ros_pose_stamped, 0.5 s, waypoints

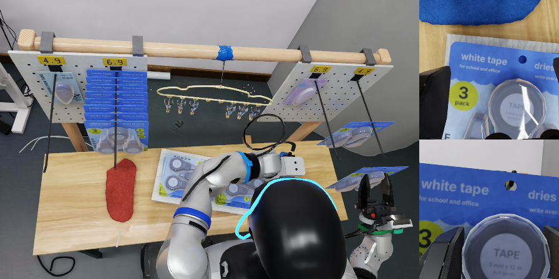R 188 -337 328, 85 10 51, 6 -99 9, 46. L 249 -162 136, 6 -47 -88, -100 -1 -7, 63. Camera -5 194 939, 41 -19 -89, -4 -98 19
right_pose: {position: {x: 0.1884, y: -0.3370, z: 0.3275}, orientation: {x: -0.491, y: -0.054, z: -0.870, w: 0.002}}
right_gripper: {position: 0.0462}
left_pose: {position: {x: 0.2492, y: -0.1616, z: 0.1359}, orientation: {x: 0.682, y: -0.689, z: 0.195, w: 0.148}}
left_gripper: {position: 0.0633}

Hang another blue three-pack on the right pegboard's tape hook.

right_pose: {position: {x: 0.1898, y: -0.3392, z: 0.3254}, orientation: {x: -0.499, y: -0.056, z: -0.865, w: -0.002}}
right_gripper: {position: 0.0277}
left_pose: {position: {x: 0.2462, y: -0.1423, z: 0.1257}, orientation: {x: 0.615, y: -0.741, z: 0.175, w: 0.203}}
left_gripper: {position: 0.0636}
